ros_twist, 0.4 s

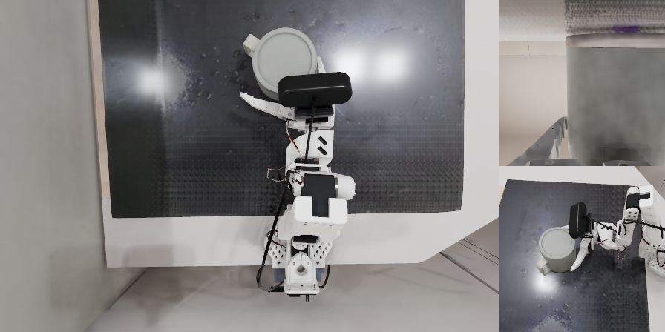R 255 -14 79, 99 -7 -7, 7 100 0, 104. Camera 150 31 563, -8 8 -99, -3 -100 -8

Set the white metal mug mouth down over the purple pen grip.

twist: {linear: {x: -0.032, y: -0.013, z: 0.095}, angular: {x: 0.03, y: 0.33, z: -0.02}}
gripper: {position: 0.105}
